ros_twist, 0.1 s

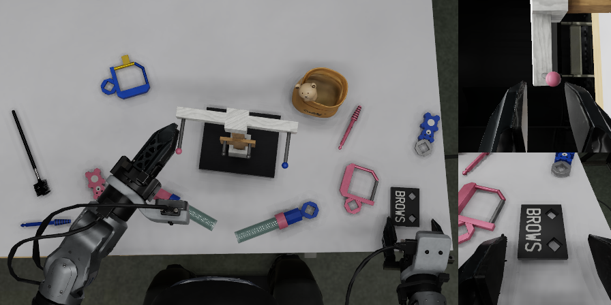R 171 -299 33, 86 -5 -50, -6 -100 0, 66. L 284 76 232, 80 -60 -1, -2 -1 -100, 31. Camera 109 0 1028, 18 0 -98, -1 -100 0

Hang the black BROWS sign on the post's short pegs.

right_twist: {linear: {x: 0.003, y: 0.001, z: -0.002}, angular: {x: 0.00, y: 0.00, z: 0.00}}
right_gripper: {position: 0.067}
left_twist: {linear: {x: 0.000, y: 0.000, z: 0.000}, angular: {x: 0.00, y: 0.00, z: 0.00}}
left_gripper: {position: 0.031}
